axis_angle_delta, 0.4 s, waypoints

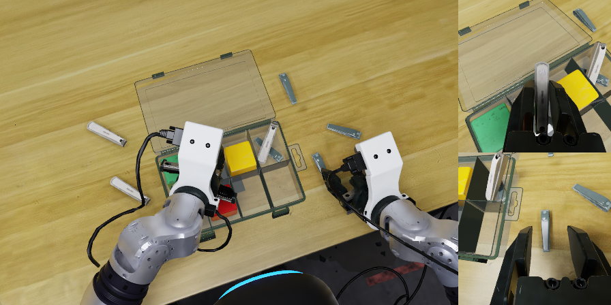R 263 -179 46, 74 21 -64, 15 -98 -15, 34. L 337 -9 67, 68 -42 -60, -52 -86 0, 14. Camera 85 38 918, 27 -8 -96, -27 -96 0

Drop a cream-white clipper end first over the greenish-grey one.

right position: 1.6 0.9 -3.1; rotation: -0.08 0.98 0.19 7.7; gripper: 2.8
left position: 0.2 0.1 -1.1; rotation: 0.45 -0.49 0.75 0.3; gripper: 0.0
